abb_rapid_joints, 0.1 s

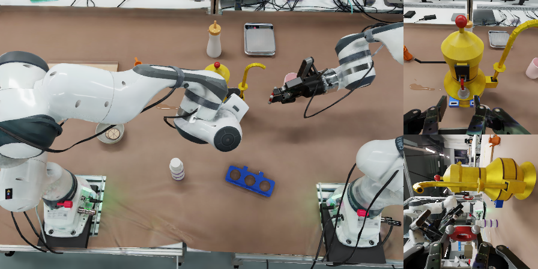R joints -33 21 37 -141 69 98 -67, 340 -228 208, -29 96 -4, 4 -3 -100, 46. L joints -82 11 6 -120 54 125 -117, 280 -18 226, 71 5 -70, 7 -100 -1, 46. Camera -285 17 1158, 44 2 -90, 3 -100 -1
T_ROB_R: MoveAbsJ [-33.1,21.0,36.8,-140.9,69.2,98.3,-67.1], vmax, fine, tool0;
T_ROB_R: g_MoveTo 45.9;
T_ROB_L: MoveAbsJ [-82.1,11.2,6.3,-120.3,53.7,125.3,-116.7], vmax, fine, tool0;
T_ROB_L: g_MoveTo 46.1;

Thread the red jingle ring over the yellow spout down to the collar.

T_ROB_R: MoveAbsJ [-31.3,29.4,36.8,-131.0,63.5,94.4,-74.4], vmax, fine, tool0;
T_ROB_R: g_MoveTo 33.8;
